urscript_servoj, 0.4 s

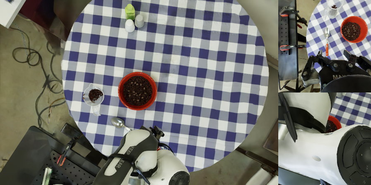R joints -21 10 -6 -144 33 142 38, 399 -144 124, 4 36 -93, 100 -5 3, 84. Camera 508 -61 1128, 4 2 -100, 53 -85 0
servoj([-0.3703, 0.1674, -0.0962, -2.5185, 0.5718, 2.4852, 0.6662])
rq_move(0)

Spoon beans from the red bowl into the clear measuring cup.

servoj([-0.3548, 0.1120, -0.1117, -2.5564, 0.5176, 2.4539, 0.7236])
rq_move(1)
